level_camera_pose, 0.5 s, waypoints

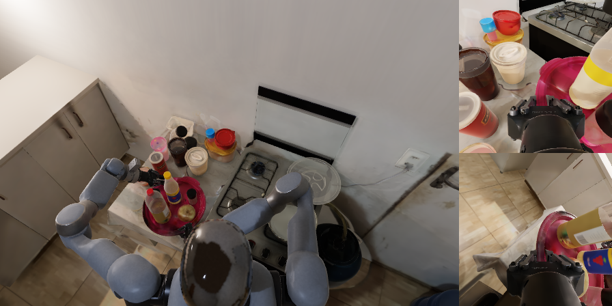R -259 1266 438, -61 72 33, -24 -57 79, 20. L -343 1267 706, 67 71 20, 34 -5 -94, 23. Camera 1422, -2 82 57, 100 2 0
R435816359439572533476443579020 L414817426567571520534495406023

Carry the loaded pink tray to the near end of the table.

R434842354440572533475443578000 L413841420567571520534494406000
